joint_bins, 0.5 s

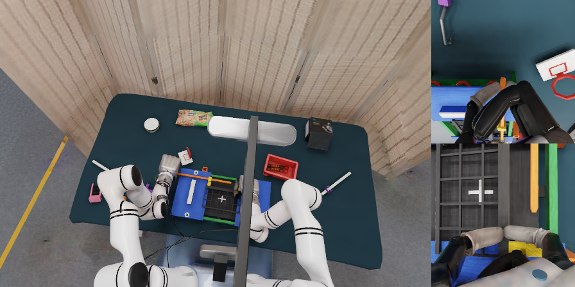R joints 92 -92 4 -108 18 79 -19, 376 -46 84, -6 38 -92, 99 -6 -10, 0, tips 15 98 106, 5 108 145, -8 77 94, -25 82 78, -43 75 77. L joints -77 -81 16 -104 6 72 34, 432 227 81, -2 -33 -94, 100 -6 0, 7, tips 15 97 109, 43 107 137, 34 76 79, 51 74 70, 61 80 51. Camera 14 26 1205, 46 3 -89, 10 -99 2

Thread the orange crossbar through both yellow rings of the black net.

128 128 128 128 128 128 128 0 128 128 128 128 128 128 128 128 128 128 128 128 128 128 128 118 120 121 127 113 134 134 0 128 128 128 128 128 128 128 128 128 128 128 128 128 128 128
